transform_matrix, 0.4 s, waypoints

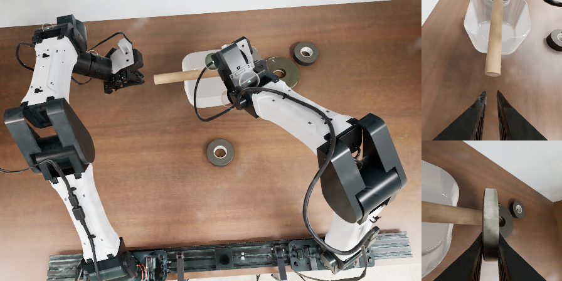R 470 -109 112, 67 -34 -66, 7 -86 50, 17. L 481 205 93, 8 -69 -72, -99 -13 1, 15. Camera 60 30 791, 31 -1 -95, -7 -100 -1
right matrix: 0.742 0.065 0.667 0.470 0.380 -0.861 -0.338 -0.109 0.553 0.504 -0.663 0.112; gripper: 0.017
left matrix: 0.102 -0.991 0.081 0.481 -0.709 -0.129 -0.693 0.205 0.698 0.013 -0.716 0.093; gripper: 0.015

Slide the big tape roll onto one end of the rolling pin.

right matrix: 0.743 0.078 0.665 0.474 0.388 -0.860 -0.333 -0.103 0.546 0.505 -0.669 0.107; gripper: 0.000
left matrix: 0.071 -0.996 0.057 0.483 -0.712 -0.091 -0.696 0.186 0.699 0.009 -0.715 0.091; gripper: 0.014
